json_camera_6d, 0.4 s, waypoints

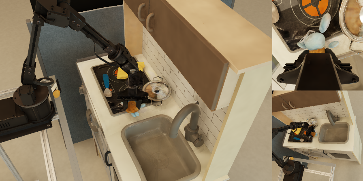R -12 48 895, 0 71 71, 100 1 -1, 32. Camera 775, 0 -71 -71
{"arm": {"position": [-0.012, 0.048, 0.895], "rotation": [0.011, -0.705, 0.709, 1.000, 0.009, -0.007], "gripper": 0.032}}

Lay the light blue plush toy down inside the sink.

{"arm": {"position": [0.038, 0.109, 0.810], "rotation": [0.127, -0.703, 0.700, 0.992, 0.076, -0.105], "gripper": 0.000}}
